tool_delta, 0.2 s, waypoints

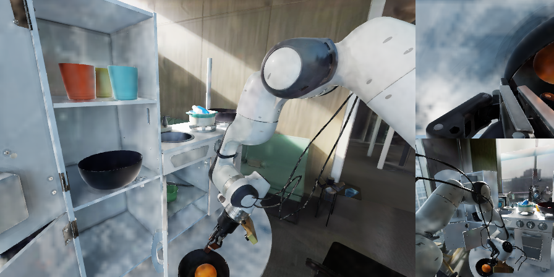R 24 586 548, -53 84 -11, -13 -20 -97, 4. Camera 643, 1 27 96, 100 -4 0

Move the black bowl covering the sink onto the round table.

R500495505500499500496
